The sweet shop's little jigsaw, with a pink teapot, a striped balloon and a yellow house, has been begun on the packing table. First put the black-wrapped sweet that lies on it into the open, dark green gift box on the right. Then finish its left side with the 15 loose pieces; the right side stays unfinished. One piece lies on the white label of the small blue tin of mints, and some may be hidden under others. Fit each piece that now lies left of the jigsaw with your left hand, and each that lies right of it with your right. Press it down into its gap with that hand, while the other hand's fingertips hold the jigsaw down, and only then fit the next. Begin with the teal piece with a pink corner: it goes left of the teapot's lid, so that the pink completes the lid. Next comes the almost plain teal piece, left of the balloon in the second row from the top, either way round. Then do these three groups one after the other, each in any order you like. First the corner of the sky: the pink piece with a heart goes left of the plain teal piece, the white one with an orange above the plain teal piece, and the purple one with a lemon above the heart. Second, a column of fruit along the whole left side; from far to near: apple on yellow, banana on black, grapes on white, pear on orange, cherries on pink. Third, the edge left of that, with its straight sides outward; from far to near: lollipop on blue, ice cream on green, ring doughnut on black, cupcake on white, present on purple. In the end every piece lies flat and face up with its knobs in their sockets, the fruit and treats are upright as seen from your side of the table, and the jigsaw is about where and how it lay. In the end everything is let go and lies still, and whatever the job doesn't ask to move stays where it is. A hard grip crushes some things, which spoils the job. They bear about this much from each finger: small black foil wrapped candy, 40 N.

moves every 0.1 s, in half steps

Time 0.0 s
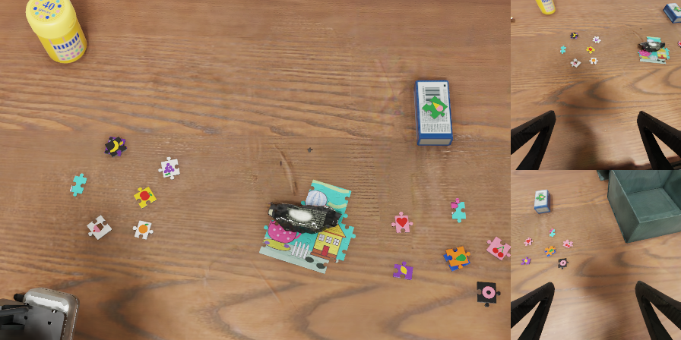C567 R567688284515567573597503477091 L448686287521569569597496475090

R479500513494494494475
R456500528486486488475
R430500550471472470489
R421490566463464456500
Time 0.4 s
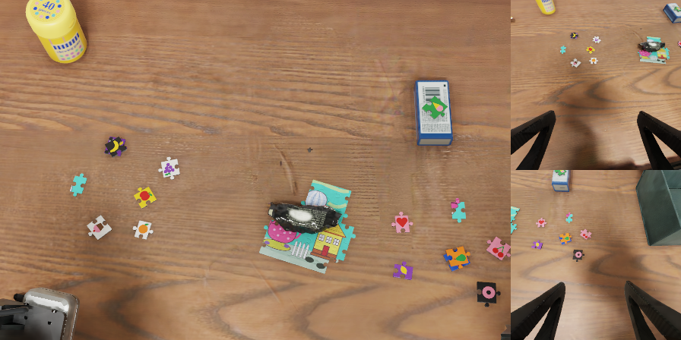C567 R556692289509577563600491497066 L448686287521569569597496475090

R406476580459448451500
R392470590459434454500
R381472593460418461500
R367474593458408469500
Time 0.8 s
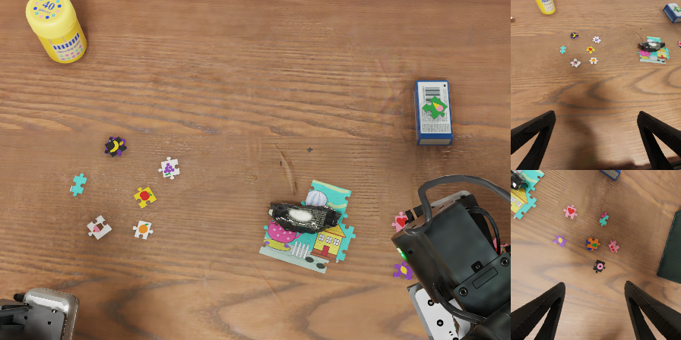C567 R540692301514590540589471535066 L448686287521569569597496475090

R362476590455398477500
R359482588454394483500
R355486586454390492500
R353488585453386498500
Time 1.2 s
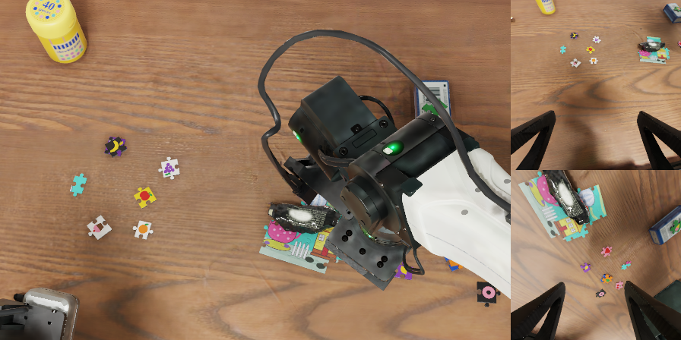C567 R520691316510598517557480580066 L448686287521569569597496475090

R367504572459394507500
R383520560465402513500
R421530529475426511500
R447534516487448511500
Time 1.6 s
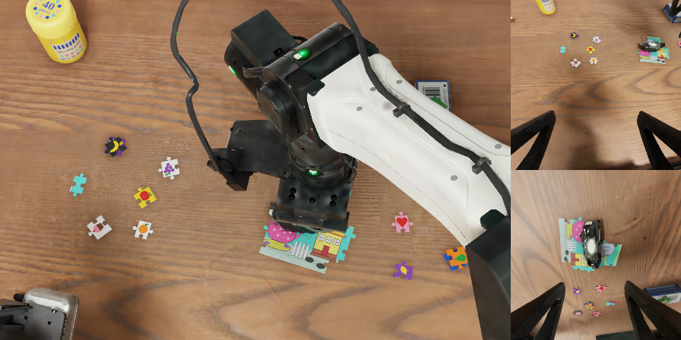C567 R507696324505600500520499598066 L448686287521569569597496475090

R468518505494470510500
R475502507498482508500
R478498506501488507500
R482496508502492505500
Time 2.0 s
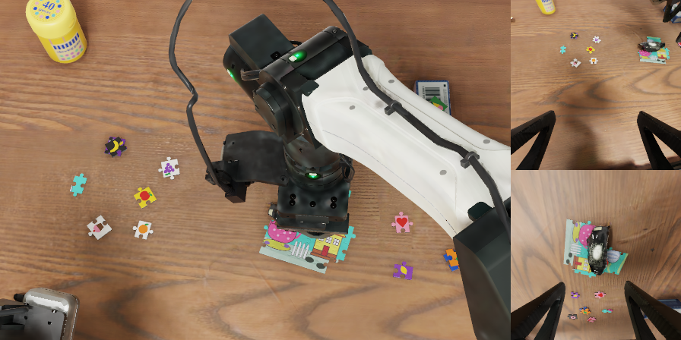C567 R506697324503600497511502599066 L448686287521569569597496475090

R482496508502494505500
R482496508502494504500
R484498507
R488498505
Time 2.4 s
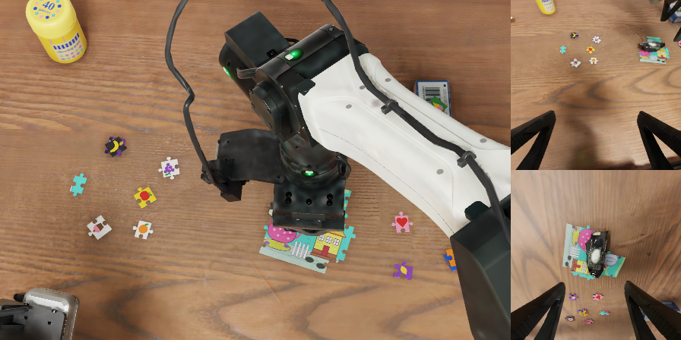C567 R504697324502600498509502600066 L448686287521569569597496475090

R494498503
R496498502
hold
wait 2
R496522500
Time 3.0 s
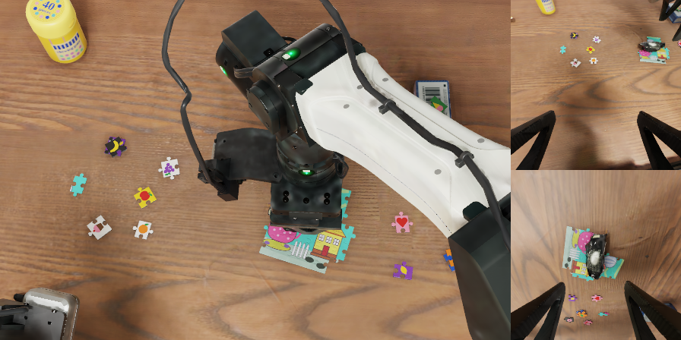C567 R503697325501600499508501600066 L448686287521569569597496475090

R493542501500502500500
R498542495
R507546483493504496500
R509546480491504495500
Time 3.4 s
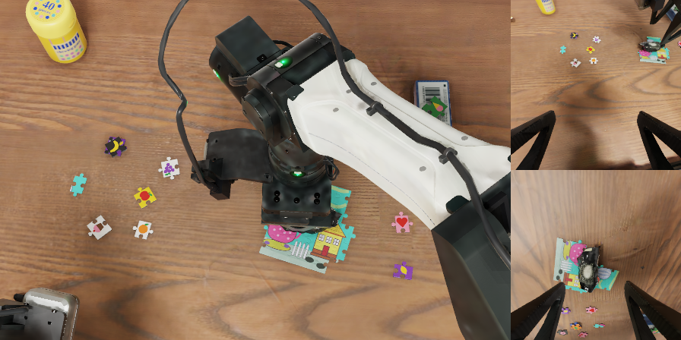C567 R500701327499600502508498600066 L448686287521569569597496475090

R506548481491504495500
R507544479491504495500
R510536478491506495500
R512532479493506496500
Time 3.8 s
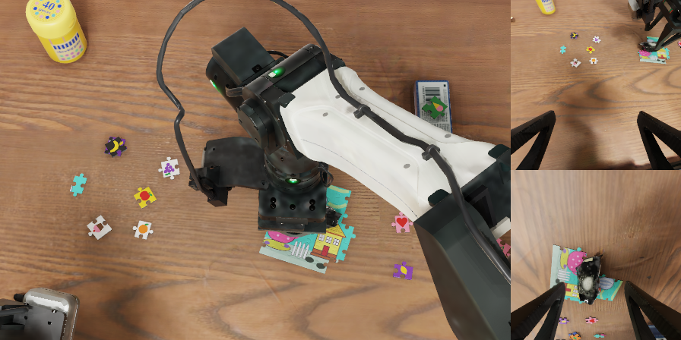C567 R499706327499600501508499600066 L448686287521569569597496475090

R514532480494506494500
R515534478494506494500
R515532478494504494500
R516528479494504494500
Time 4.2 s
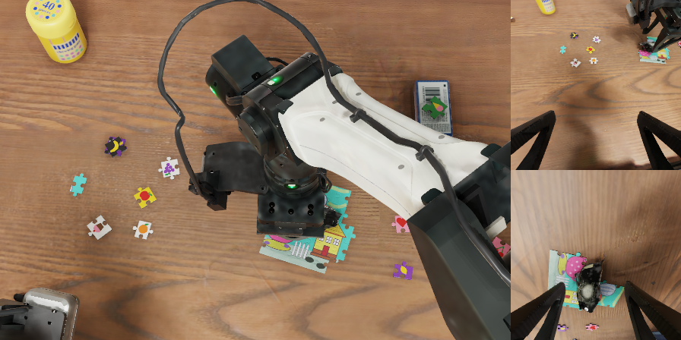C567 R499708327499600501508499600066 L448686287521569569597496475090

R517526482492504493500
R517524482492504493500
R517520482494504494500
R514514483496504495495
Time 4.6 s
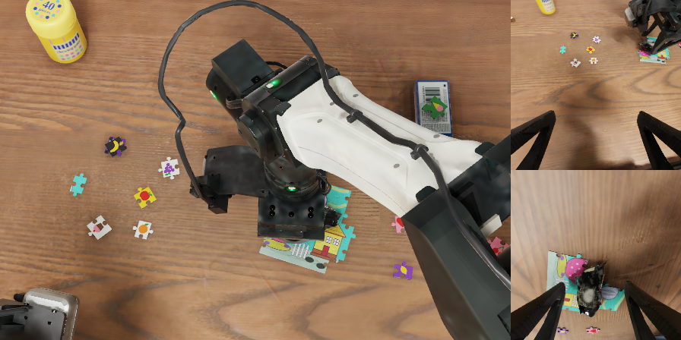C567 R499710327500600500508500600065 L448686287521569569597496475090

R516512484496504495495
R514512483496504495494
R511508488498504496494
R507502495498504499494
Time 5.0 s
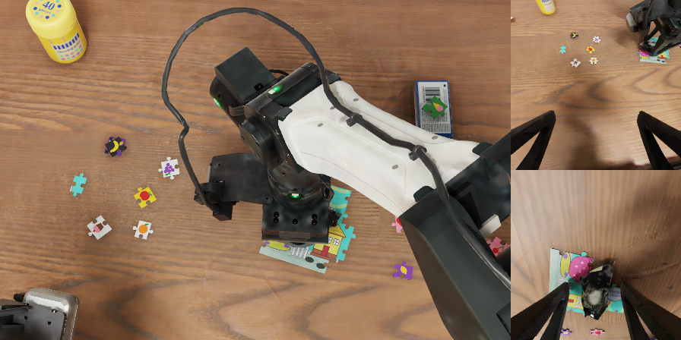C567 R501711325501600498509502600056 L448686287521569569597496475090

R504500498500502500494
R502498501500502500494
R502496501500502500494
R501494503502500501494
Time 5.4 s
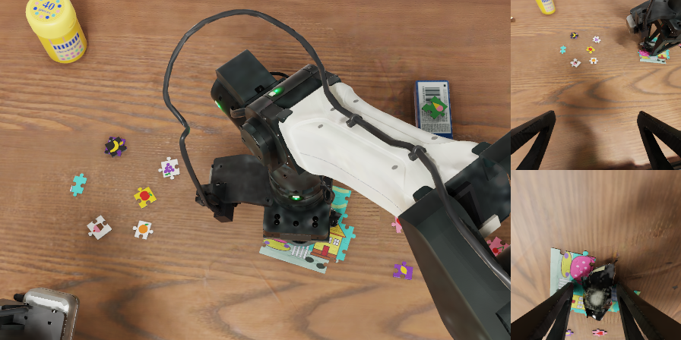C567 R501712324502600498510502599047 L448686287521569569597496475090

R501496503502500501494
R501496503500500500494
R501496503500500500494
R501496503502500501494
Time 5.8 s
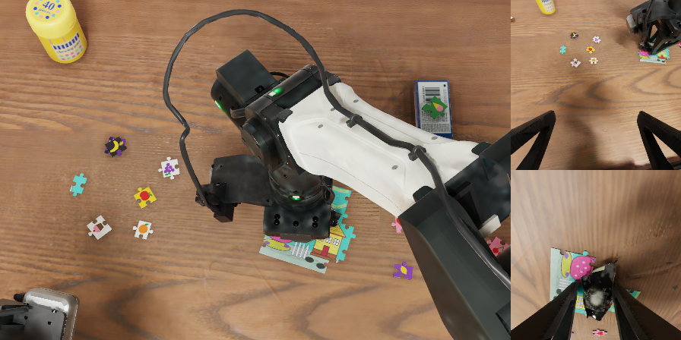C567 R501712324502600498510502599038 L448686287521569569597496475090

R500496504502500501494
R501496503500500500494
R501496503502500501494
R500496504502500501494
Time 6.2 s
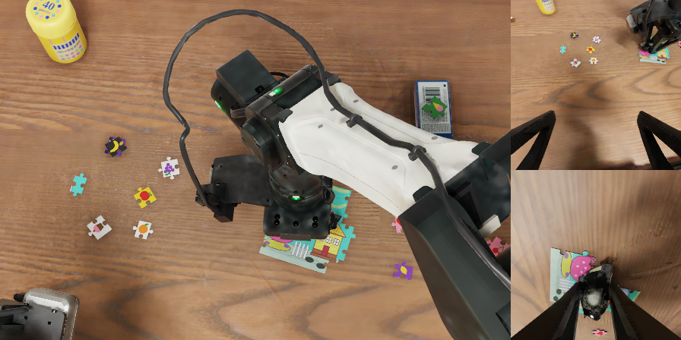C567 R501712324502600498510502599031 L448686287521569569597496475090

R501496503500500500494
R499496502500500500495
R498496503502500501495
R498496503502500501507
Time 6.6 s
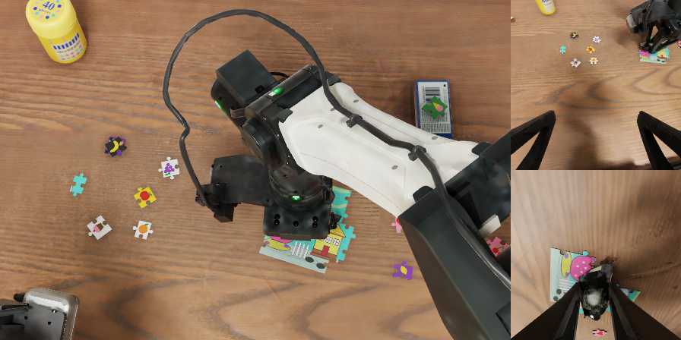C567 R501712324502600498510502599031 L448686287521569569597496475090

R498496503
R499496502
R498496503
R498496503
R498496503
R498496503
R498496503
R498496503
R498496503
R498496503
R498496503
R498496503
hold
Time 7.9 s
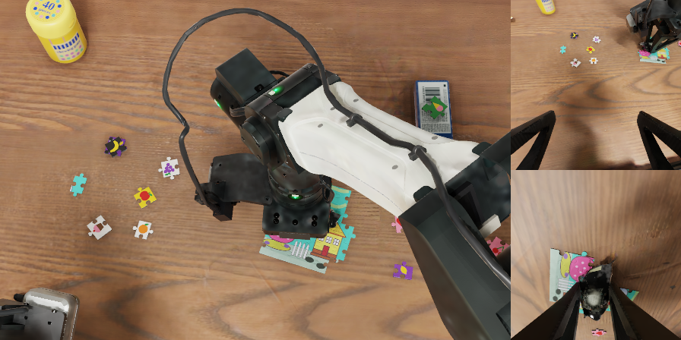C567 R501712325501600498510502599031 L448686287521569569597496475090

hold
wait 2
R499474502500504500500
R499448506502510501500
R515406513503526502500
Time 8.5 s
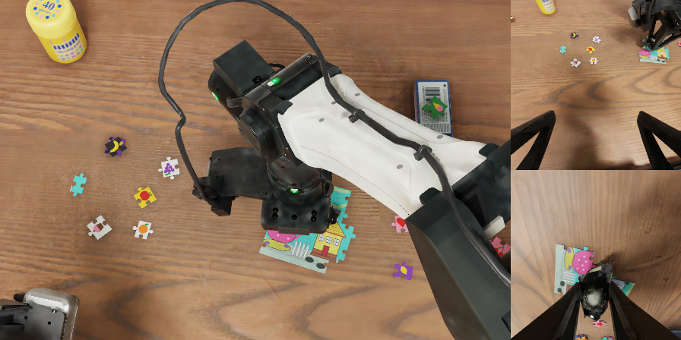C567 R501706324502600497512503599031 L448686287521569569597496475090

R532376520506542501500
R571380522508554502500
R600398522510560503500
R630436509504560500500
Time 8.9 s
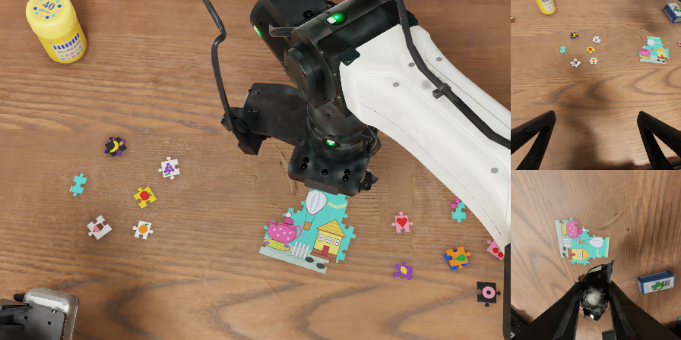C567 R512685329498600503537498593031 L448686287521569569597496475090

R646468498499558497500
R655500482493556496500
R658518477492556498500
R657522474492554498500
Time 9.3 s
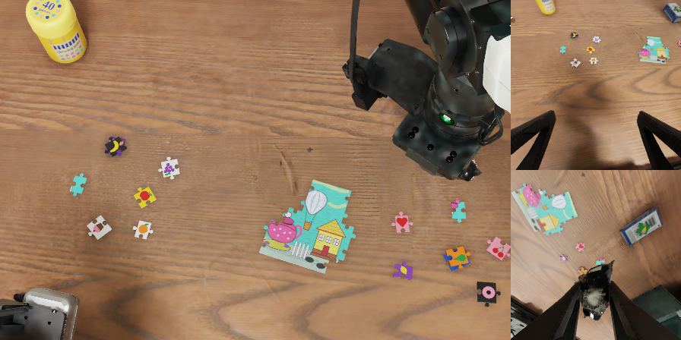C567 R538680329499600505564497576031 L448686287521569569597496475090

R653522476496552500500
R648522478495552502500
R647524475495550502500
R646524477495550504500
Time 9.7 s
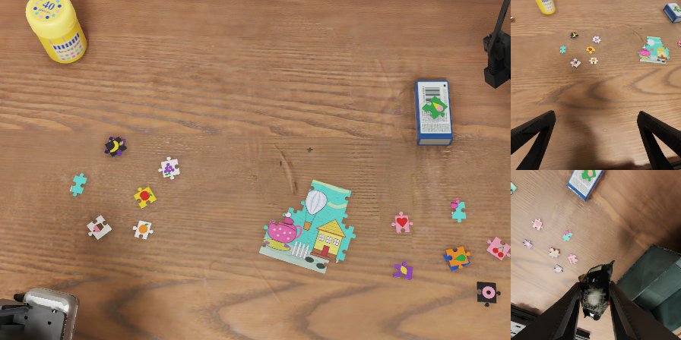C567 R565679328501600507585495553031 L448686287521569569597496475090

R645524476495550504500
R642524477496548507500
R638524479497546510500
R638524488499546511500
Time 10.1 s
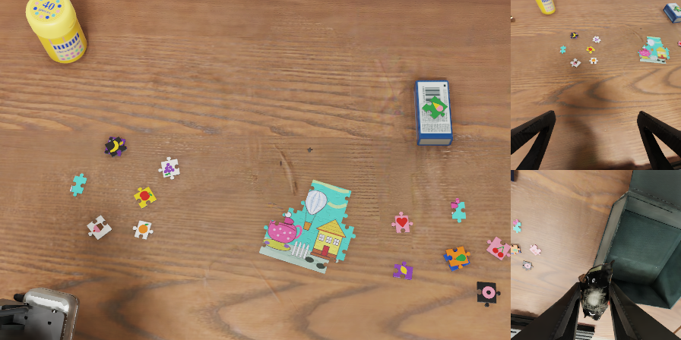C567 R591679325503600509597495524031 L448686287521569569597496475090

R640526496498546512500
R621536497498540512500
R603544496497536514500
R559578497495524513500
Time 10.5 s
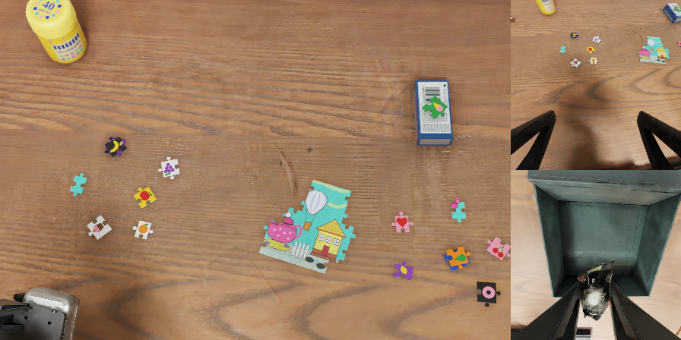C567 R613680325504599511600496501031 L448686287521569569597496475090

R531610499496514511500
R501628494493508512500
R482642478486504517500
R480632475486504517500
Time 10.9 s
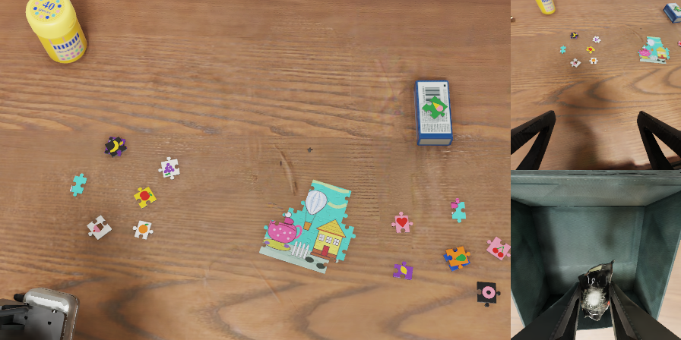C567 R618693327506599514600495497031 L448686287521569569597496475090

R482622476487504515500
R480602475487504515500
R481590473487504515500
R480576475488502514500
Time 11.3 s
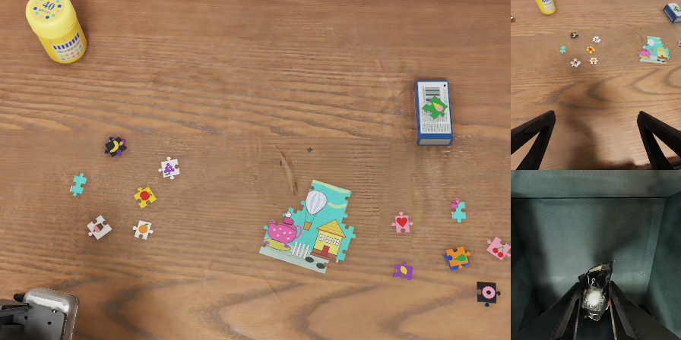C567 R617702327505599514600496497031 L448686287521569569597496475090

R480568475488502514500
R480560475488502514500
R480556475488502514500
R480554475488502514500
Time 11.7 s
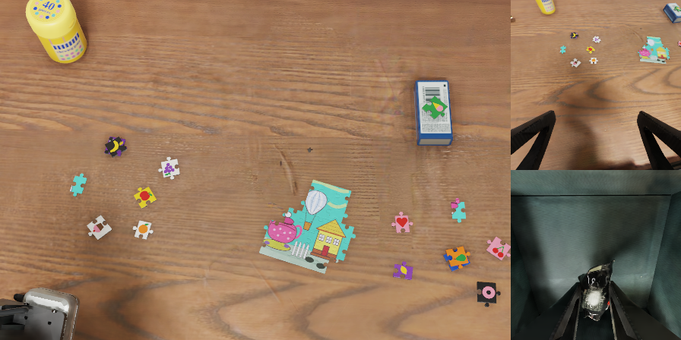C567 R617703327505599513600496497031 L448686287521570569597496475090

R482554476489502512500
R482554476489502512500
R485542478491502511500
R491522488496502507500
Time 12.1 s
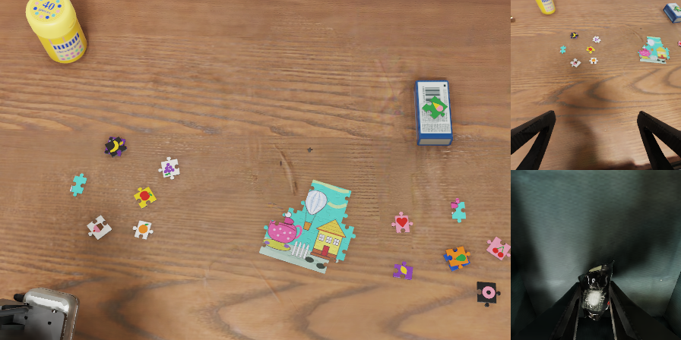C567 R615709324500600509600500497031 L448686287521570569597496475090

R498506496
hold
hold
R498502499500500500522
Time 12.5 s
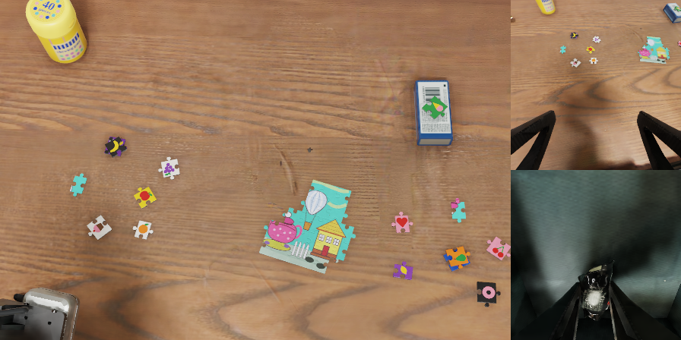C567 R615709324499600509600501496036 L448686287521570569597496475090

R500502500498500499522
R500500500498500499511
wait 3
R500488500
R502476501
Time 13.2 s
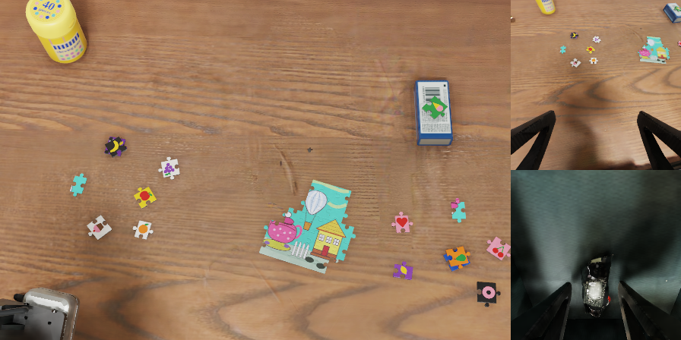C567 R615710323498600508600502496052 L448686287521570569597496475090

R504436505
R510398510
R518366524512500491500
R521346528516500488500
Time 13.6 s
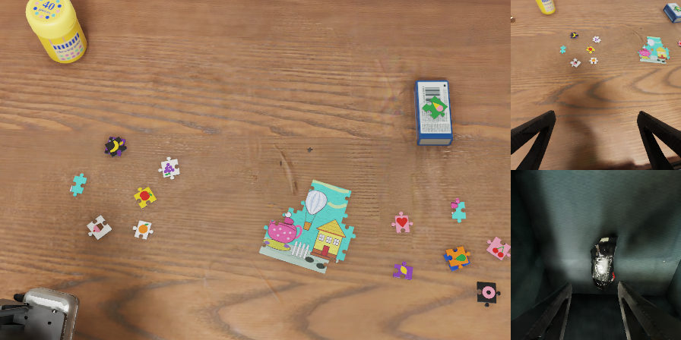C567 R613700321494600502600506496052 L448686287521570569597496475090

R519376527517500487500
R518420524517500487500
R511454513512500491500
R508464509508500493500
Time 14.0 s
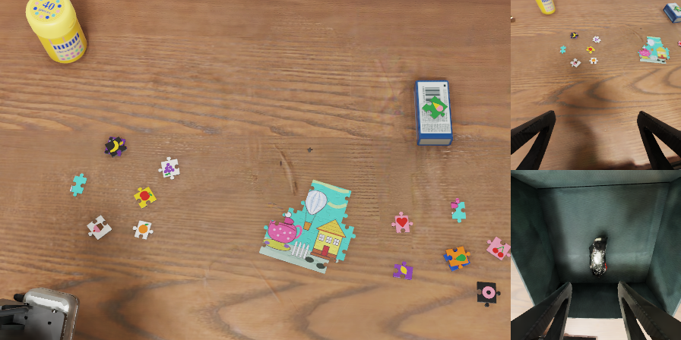C567 R614692323496600505600504496052 L448686287521570569597496475090

R508464509508500493500
R508464509508500493500
R508466509508500493500
R507470508506500494500
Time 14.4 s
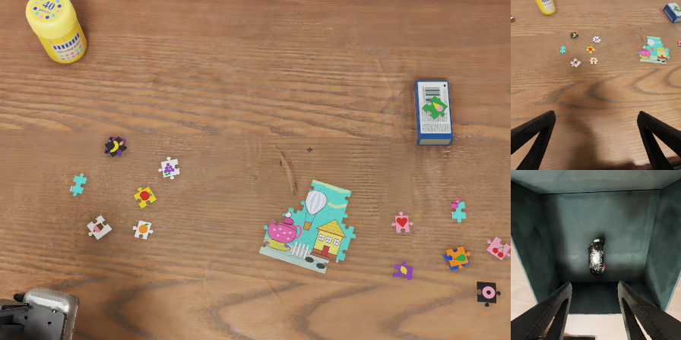C567 R615689324498600508600502496052 L448686287521570569597496475090

R504484505
R502496501
hold
hold
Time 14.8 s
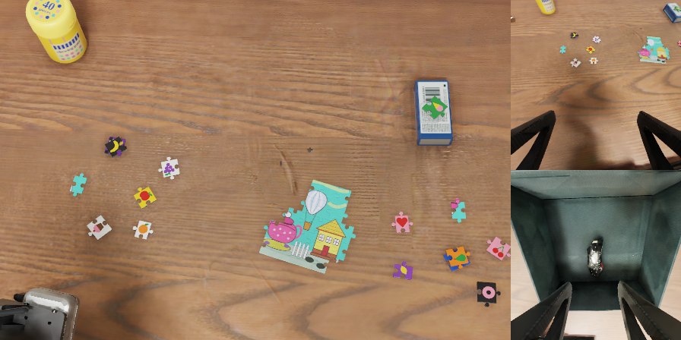C567 R615687325499600509600501496052 L448686287521570569597496475090

R474502501499508502492 L522500515501498503460
R449502505499516502492 L544500527501498507460
R404504508499544506495 L568502555502482517460
R363510507497568510500 L572502580508460527460
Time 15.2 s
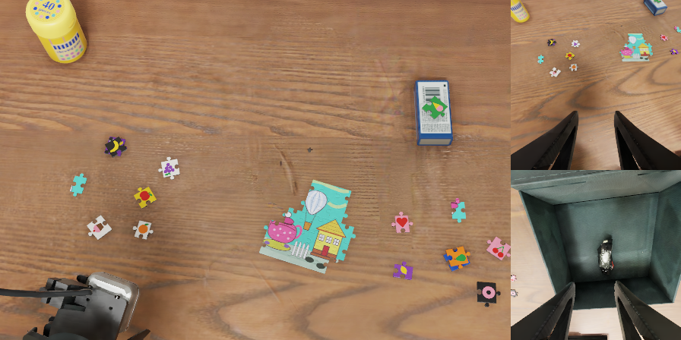C567 R607685326500600510599501485044 L461687290524573564593502464030

R345514509495588513500 L582502587512456532461
R346516507495600513500 L592482593518460529480
R352518506495608513500 L608464598523468524500
R356518503493612512500 L617464598523474524500
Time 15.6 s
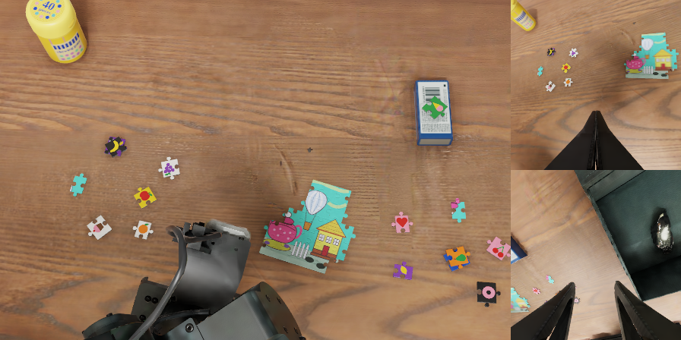C567 R580685330498600509584506446044 L477691303495575566594526477000

R357520502491614511500 L622470597524478523500
R358524500491616511500 L628478595523480524500
R366550493491616508500 L616508587520482525500
R374574491491616508500 L611532584520482525500
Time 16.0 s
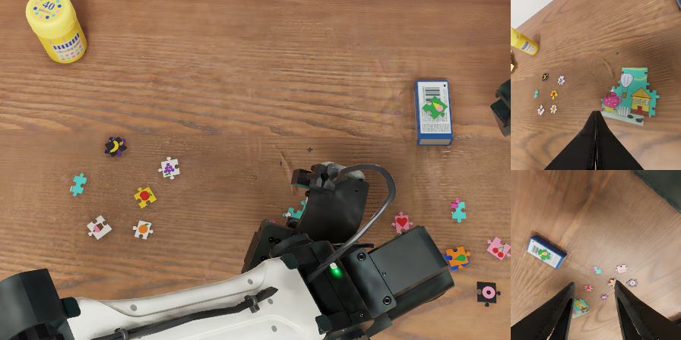C567 R555686333497599511547511413044 L498693317477570568589543486000

R411602479487606507500 L574556560518484524500
R444624468483598506500 L548570541520486521500
R480618461478572502500 L519554522517490514500
R495600460480548498500 L512538516517494507500
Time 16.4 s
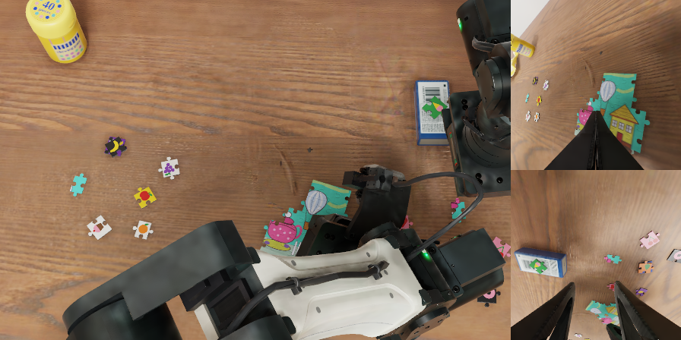C567 R545698332496599511506511401044 L504707322464563568583556492000

R502568469486526497500 L511508513514496499500
R502552471487512495500 L514494512514498496500
R503542474487504495500 L514488512512498495500
R502542476487502495500 L513490510511500497500
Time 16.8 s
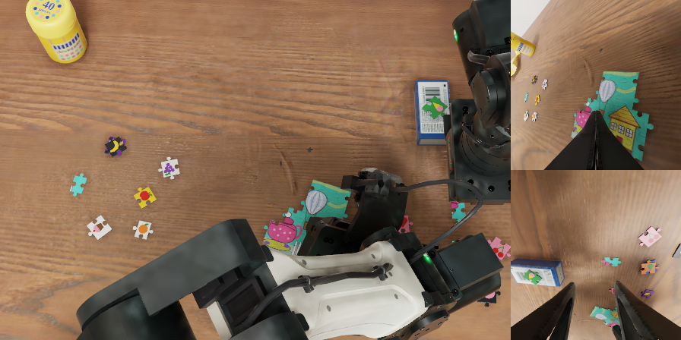C567 R545700332496599511497510401044 L504709322463562569583556494000

R502542476487500495500 L513490510511500497500
R502540476487498495500 L513490510510500499500
R501532478489498496500 L509492508507500499500
R501518487495498497500 L506494506
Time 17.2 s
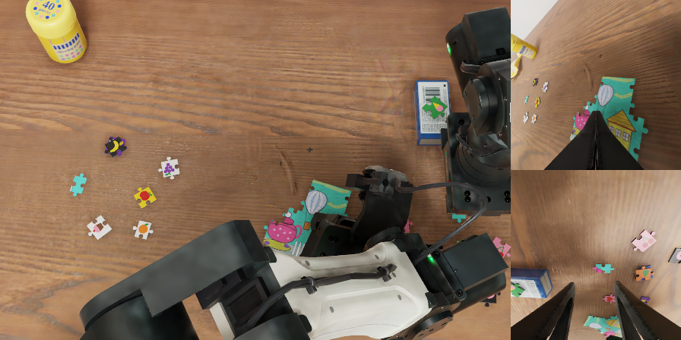C567 R546705329498600505497505400044 L505707323463560571583556496000

R500508496 L502498504
hold
hold
hold
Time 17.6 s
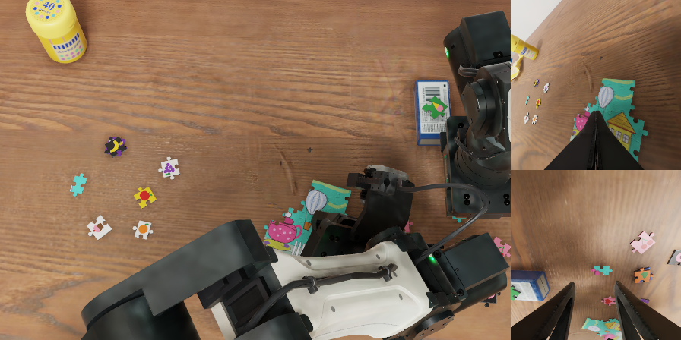C567 R546706329499600505498505400044 L505707324463559572583556496000

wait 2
R502520497496502500500 L505508498497500501500
R503538495491502500500 L509516496495500504500
R504542489488502498500 L503522495496500507500
R504532489489502499500 L495522493496498507500
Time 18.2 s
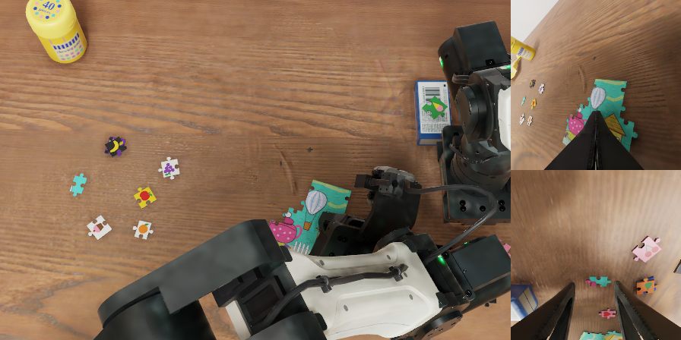C567 R546711328500600500498500400044 L507710324463559572582556496000

R504518493494502499500 L491520492496498507500
R503514495494502499500 L491516495497498505500
R502510497 L491512495495500504500
R502510497 L491510495495500504500
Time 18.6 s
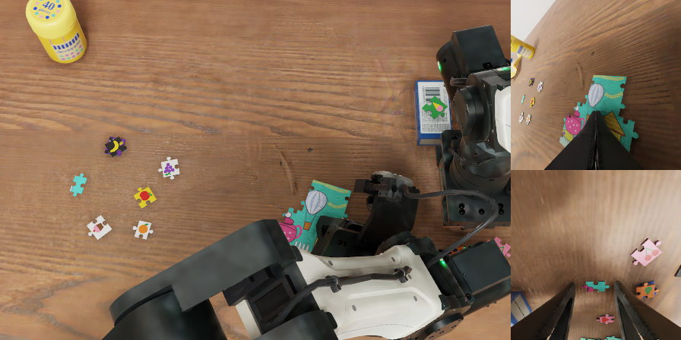C567 R546712327500600499498499400044 L506711324462559571581558496000

R504510498 L491510495495500504500
R502510497 L491510495494500506500
R502510497 L491510495494500506500
R502510497 L492510493495500504500
R502510497496502500478 L492510493495500504500
R504508498498502499478 L492510493495500504500
